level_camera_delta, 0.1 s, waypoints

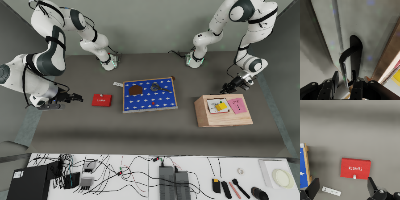R -534 636 224, 3 100 4, -100 3 -6, 89. L 635 890 374, -65 58 -48, 2 -62 -78, 29. Camera 1054, -4 94 33, 100 4 0

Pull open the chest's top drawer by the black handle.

L489513494501500501499
